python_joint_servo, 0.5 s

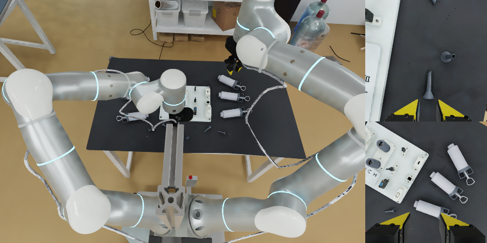R joints 49 -31 -22 97 -27 10 11, 608 -216 307, 0 0 -100, 50 -86 0, 33. L joints -19 -43 4 109 50 32 26, 417 54 79, 1 0 -100, -99 -14 -1, 20. Camera -95 20 1034, 49 0 -87, 4 -100 3
right.servo_j([0.862, -0.532, -0.380, 1.698, -0.478, 0.171, 0.188])
right.gripper.move(0.033)
left.servo_j([-0.335, -0.746, 0.063, 1.907, 0.880, 0.559, 0.450])
left.gripper.move(0.020)

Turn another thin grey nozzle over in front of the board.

right.gripper.move(0.034)
left.servo_j([-0.291, -0.864, 0.095, 1.883, 0.945, 0.657, 0.418])
